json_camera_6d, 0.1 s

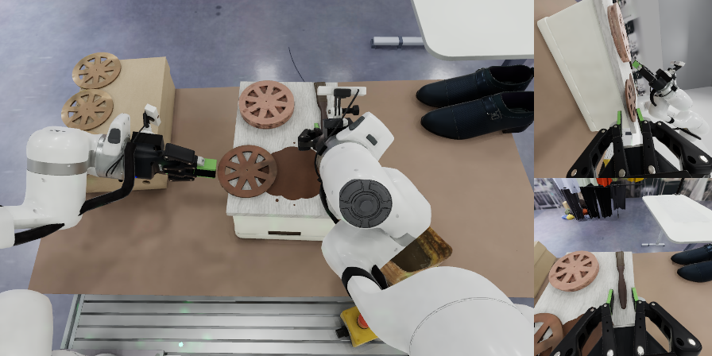R 128 -104 828, -1 -40 91, 100 -6 -2, 42. L -119 -20 820, 99 12 12, 16 -38 -91, 35. Camera 869, -4 -47 -88
{"right": {"position": [0.128, -0.104, 0.828], "rotation": [-0.058, -0.913, -0.403, 0.998, -0.055, -0.018], "gripper": 0.042}, "left": {"position": [-0.119, -0.020, 0.820], "rotation": [0.062, -0.919, 0.388, 0.157, -0.375, -0.914], "gripper": 0.035}}

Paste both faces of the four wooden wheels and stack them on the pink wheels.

{"right": {"position": [0.127, -0.107, 0.835], "rotation": [-0.057, -0.913, -0.404, 0.998, -0.054, -0.018], "gripper": 0.042}, "left": {"position": [-0.111, -0.018, 0.821], "rotation": [0.062, -0.906, 0.418, 0.143, -0.407, -0.902], "gripper": 0.036}}
